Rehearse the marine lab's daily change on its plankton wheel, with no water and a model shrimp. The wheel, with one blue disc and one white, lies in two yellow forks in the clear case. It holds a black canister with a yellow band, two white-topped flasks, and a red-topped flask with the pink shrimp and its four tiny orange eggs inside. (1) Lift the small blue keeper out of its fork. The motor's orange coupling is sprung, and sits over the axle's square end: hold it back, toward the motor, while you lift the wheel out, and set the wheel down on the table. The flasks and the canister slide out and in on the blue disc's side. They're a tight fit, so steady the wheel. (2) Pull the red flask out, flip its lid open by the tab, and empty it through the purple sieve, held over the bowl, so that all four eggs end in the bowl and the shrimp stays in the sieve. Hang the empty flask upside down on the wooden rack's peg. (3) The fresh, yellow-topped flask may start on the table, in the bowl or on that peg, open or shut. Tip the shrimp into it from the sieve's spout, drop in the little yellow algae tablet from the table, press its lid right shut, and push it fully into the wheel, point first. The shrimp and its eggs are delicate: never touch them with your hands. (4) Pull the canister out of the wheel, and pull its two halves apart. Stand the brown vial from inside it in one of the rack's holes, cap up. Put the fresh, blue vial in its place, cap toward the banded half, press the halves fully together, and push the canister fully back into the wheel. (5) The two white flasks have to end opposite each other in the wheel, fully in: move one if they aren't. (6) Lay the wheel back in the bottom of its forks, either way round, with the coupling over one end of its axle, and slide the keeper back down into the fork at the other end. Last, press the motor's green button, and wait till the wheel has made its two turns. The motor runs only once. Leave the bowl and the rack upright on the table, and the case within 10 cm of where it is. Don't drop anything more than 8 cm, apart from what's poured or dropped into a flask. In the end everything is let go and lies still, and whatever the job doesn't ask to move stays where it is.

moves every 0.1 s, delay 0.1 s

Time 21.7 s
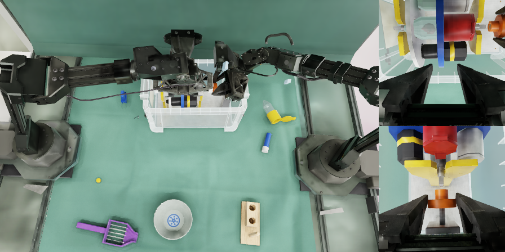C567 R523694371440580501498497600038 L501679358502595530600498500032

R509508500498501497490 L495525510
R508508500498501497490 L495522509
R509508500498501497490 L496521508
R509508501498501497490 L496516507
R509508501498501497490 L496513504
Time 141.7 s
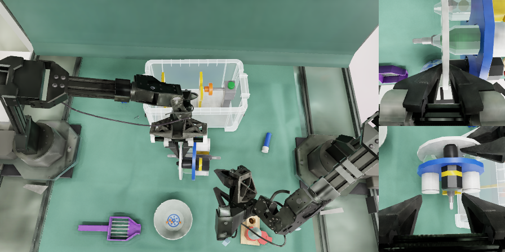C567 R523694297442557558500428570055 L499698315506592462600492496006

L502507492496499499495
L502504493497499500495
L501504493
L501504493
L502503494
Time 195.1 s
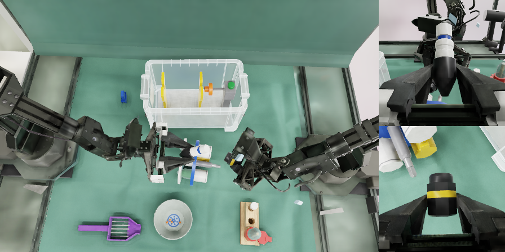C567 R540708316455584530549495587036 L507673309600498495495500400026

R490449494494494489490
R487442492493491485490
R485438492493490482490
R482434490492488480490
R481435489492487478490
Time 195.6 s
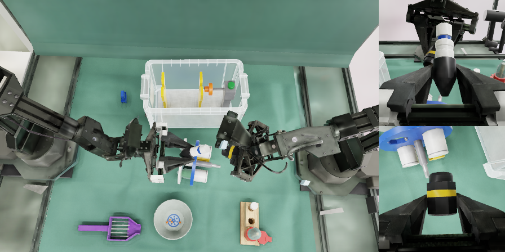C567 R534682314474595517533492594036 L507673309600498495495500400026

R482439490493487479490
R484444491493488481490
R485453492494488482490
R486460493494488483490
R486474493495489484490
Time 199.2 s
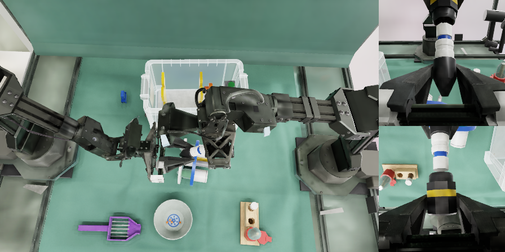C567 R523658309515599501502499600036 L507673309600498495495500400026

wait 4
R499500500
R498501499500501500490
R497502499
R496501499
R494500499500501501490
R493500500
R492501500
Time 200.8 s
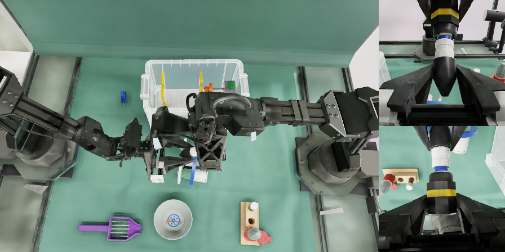C567 R519662309517599501504499600036 L507673309600498495495500400026

R491502500
R492502501
R491503501
R492503501
R495501500
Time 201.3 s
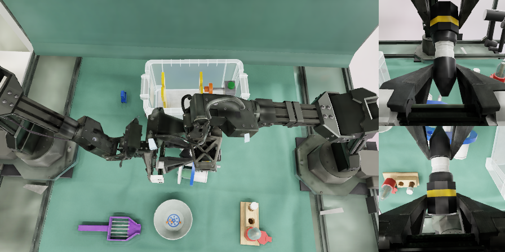C567 R517664309516599501504499600036 L507673309600498495495500400026

R497499500
R498498500
R498498500
R498498500
R499498500
R499498500
hold
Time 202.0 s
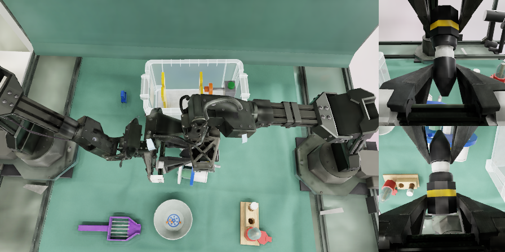C567 R516664309515599501504499600036 L507673309600497495495500400026

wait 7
R498502500
R496504500
R494506500
R493506500
R492506500
R491507502
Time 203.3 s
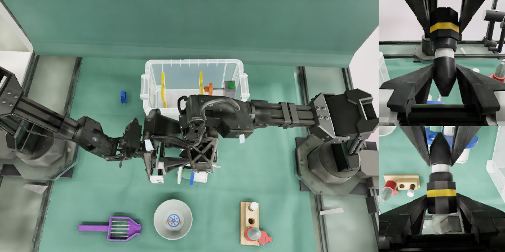C567 R515665309516599500504499600036 L507673308600498494494500400026

R491508502
R492506501
R493506501
R492508502
R490508502
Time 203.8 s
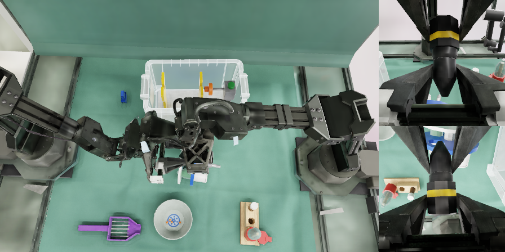C567 R513667309516599500504499600036 L507673308600498494494500400026

R489510502 L501498502
R487510502 L501496501
R500500500500500500490 L502495502
R500500500 L503493503
L503493502
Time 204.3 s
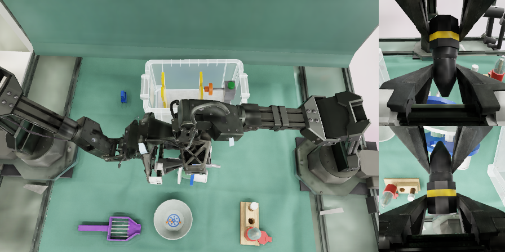C567 R512668309517598500504499600036 L507675308600500494494500400026

L503493502
L503493502500499498520
L503493502500499498520
L503493502500499498516
R502499501 L501497502
R503500500
R503500501
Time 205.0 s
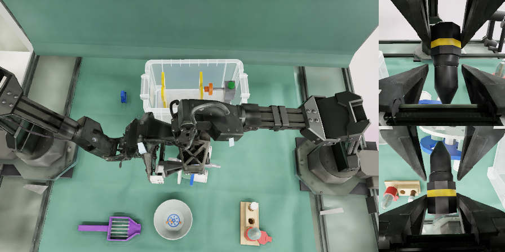C567 R512669309516599500504499600036 L507673308600498495495500400043

R502499501
R502498500 L485500500
L470502500
L459522499501503514500
L456541497501506527500
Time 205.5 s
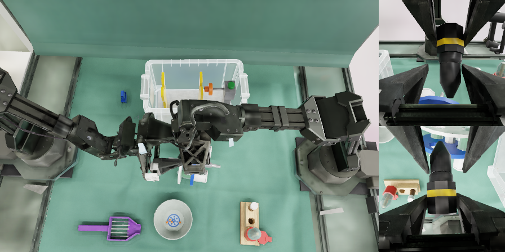C567 R512669309517599501504499600036 L501673310600500496496500400043

R508509500500501507490 L457554497502508536493
R515518498501502514490 L460557499502508538493
R523523498501503521490 L471552501502506532493
R530525496501503524490 L482545501501504525500
R535528496502503527490 L496532499501502515500
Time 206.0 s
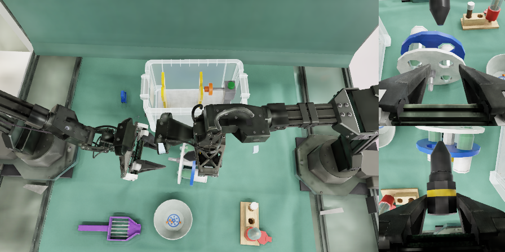C567 R520675309496600502508498600036 L487692310588545486485500401035

R538532496502503529490 L507524499501501508500
R531541495502503529490 L508512498
R525548494502502528490 L504507499
R512550493502501523490 L501504500
R503549493503500518490 L500504499
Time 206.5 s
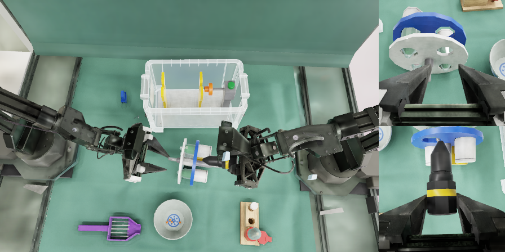C567 R534691307455589508516499599036 L489697309585550486483501401035

R497542494503499513490 L500504500
R494536494503498509490 L500504500
R494531495503498505490 L499504500
R494527496503498503490
R497520496502497500490
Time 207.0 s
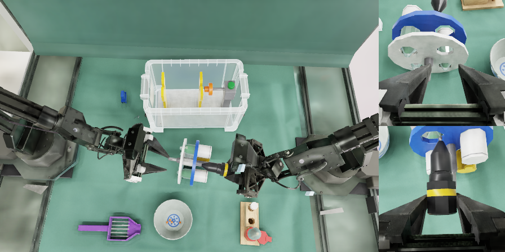C567 R532702305441580511519501598036 L489698309585551486484500401035

R498514497502497499490
R500511497502498498490
R501512498502499497490
R501512498501499497490
R501511498501499497490
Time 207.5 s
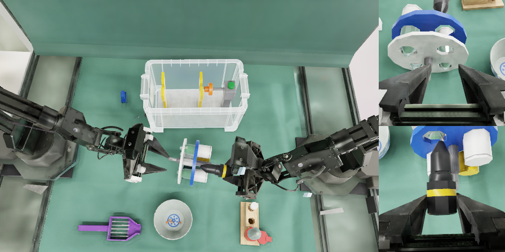C567 R531704305439579511517499598036 L489698309585551486484500401035

R500508499
R500505499
R500502499
hold
hold
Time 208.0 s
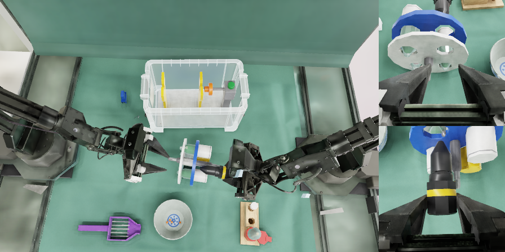C567 R531706305441580511517498599036 L489698309585551486484500401035

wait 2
R494499498499501500490 L509505498
R489499496499501501490 L517509497499500499500
R484496497 L521509497
R483496499 L520507497
R487496501 L517505498
R491495502 L516503498
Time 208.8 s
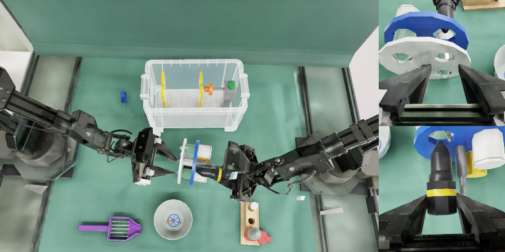C567 R528707303441580511517499599036 L495703308585551486484499401035

R494495502 L510500499
R495496502 L505499499
R496496502 L503497500
R496496502 L503496500
R497496502 L503497500
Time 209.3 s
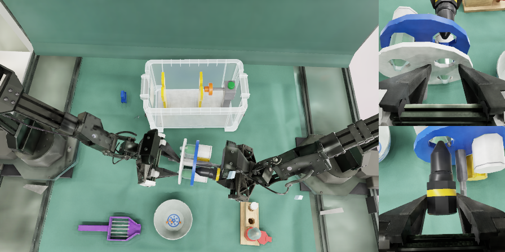C567 R527706304441580511517499599036 L497704308585551486484499401035

R498498501 L503496500
R499498500 L501498500
hold
L501498501
L501498500
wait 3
R497500501500500501490
R494500501500499502490
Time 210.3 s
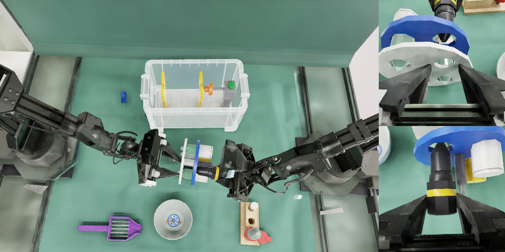C567 R526706304440579511517499599036 L498703308585550486484499401035

R492501502500499503490
R495502501
R495502501
R494502501
R491501501
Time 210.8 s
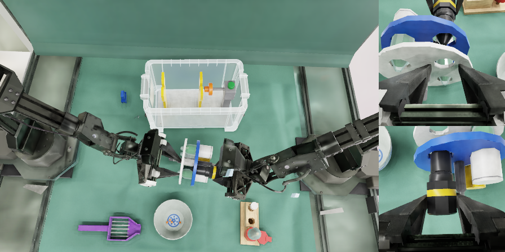C567 R523706305438578511516500599036 L498703308585550486484499401035

R493501500
R493501500
R494501500
R491500500
R494500500
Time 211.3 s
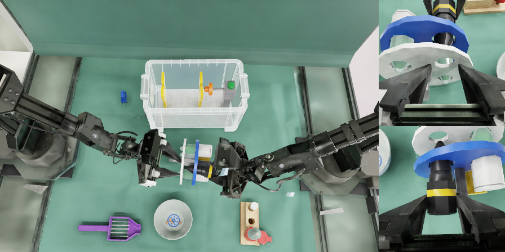C567 R520706305438578511516500599036 L498703308585550486484499401035

R494501500
R493501500
R491500500
R493499500
R493500500
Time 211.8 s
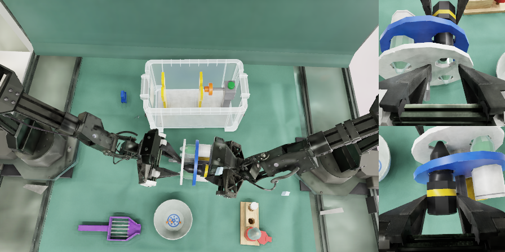C567 R518706306438578511516500599036 L498703308585550486484499401035

R492500499
R490499500
R492498501
R492498501
R490497501
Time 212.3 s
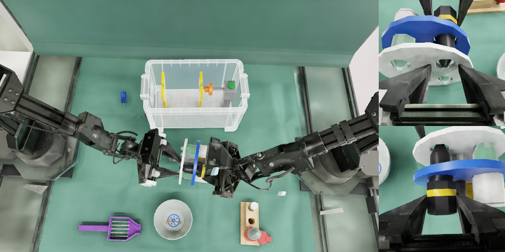C567 R516706306439578511516499599036 L498703308585550486484499401035

R488496501
R491498502
R490497501
R488497502
R500500500500500500490
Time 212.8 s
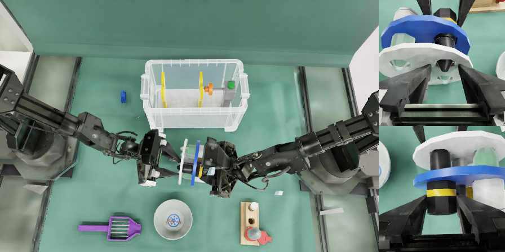C567 R514706306440579511516499599036 L498703307585551485484499401035

L502498501
hold
L501499501
R499500499500500500521 L501499501
R499500500500500500521
R499499500500500500517 L501499501
hold
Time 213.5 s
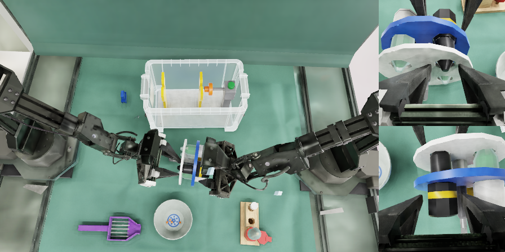C567 R514706306439579511516499599054 L498703307585550485484499401035

hold
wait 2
L490492503497499502500
L480484504495497503500
R509490499 L483479507486489511500
R517479499 L492479507477482520500
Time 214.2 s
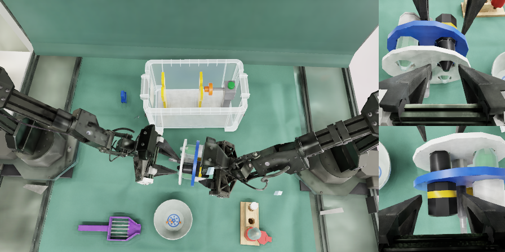C567 R514706306440579511516499599055 L494698309584552486489491401035

R519467508 L502478508472477525500
R518465518499498500500 L507476508472475526500
R515468531499498499500 L509479508475474527500
R511468541498499499500 L511480507478473527500
R509470546498499499500 L512486506481472530500
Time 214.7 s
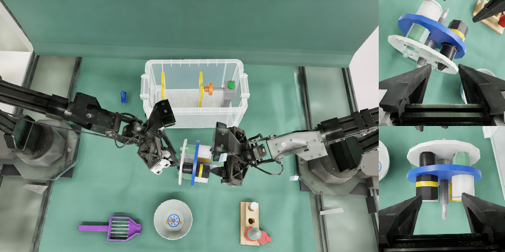C567 R521691315440580509511496599055 L498688312562578488539457418035

R507468547497499499500 L513487507483472530500
R507468550497498500500 L515490508485471531500
R507470554497498500500 L515491507487470532500
R507474559497498500500 L517491506490468532500
R507478562497498499500 L518491506492468531500
